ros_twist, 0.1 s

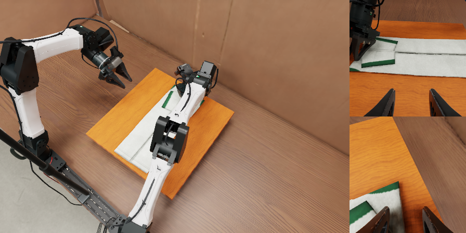R 563 -9 104, 24 67 -71, 94 -34 -1, 36. L 381 128 212, 7 -88 -47, -100 -9 2, 36. Camera 21 -387 917, 42 33 -85, 61 -79 0

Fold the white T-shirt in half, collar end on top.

right_twist: {linear: {x: 0.004, y: 0.001, z: -0.001}, angular: {x: 0.00, y: 0.00, z: 0.00}}
right_gripper: {position: 0.036}
left_twist: {linear: {x: 0.000, y: 0.000, z: 0.000}, angular: {x: 0.00, y: 0.00, z: 0.00}}
left_gripper: {position: 0.036}
